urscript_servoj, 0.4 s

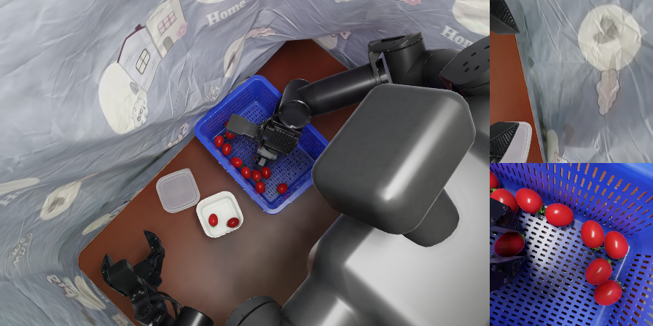R joints -29 -26 71 -77 -83 43 -38, 290 -78 27, 10 10 -99, 35 -94 -6, 30. L joints 25 7 21 -102 -2 15 -33, 372 342 174, 79 -20 -58, -24 -97 1, 103. Camera 122 172 1273, 15 -16 -98, -73 -68 0
servoj([-0.5135, -0.4561, 1.2472, -1.3376, -1.4447, 0.7441, -0.6650]) # right
rq_move(180) # right
servoj([0.4320, 0.1163, 0.3643, -1.7864, -0.0390, 0.2671, -0.5828]) # left
rq_move(0) # left

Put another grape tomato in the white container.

servoj([-0.5014, -0.5933, 1.1741, -1.6107, -1.6140, 0.8187, -0.8450]) # right
rq_move(209) # right
